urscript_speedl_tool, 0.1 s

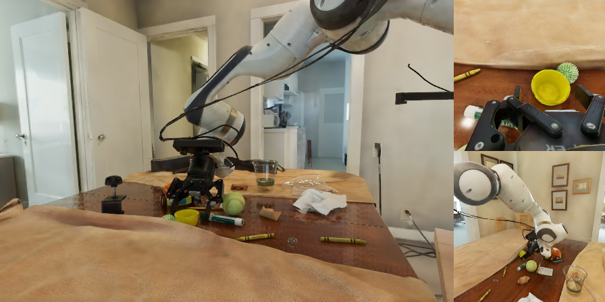R -97 222 603, -18 65 -74, -97 1 24, 88. Camera 250, 0 11 99, 100 2 0

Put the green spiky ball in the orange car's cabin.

speedl(in_tool([0.000, 0.000, 0.000, 0.00, 0.00, 0.00]), a=5)
rq_move(0)
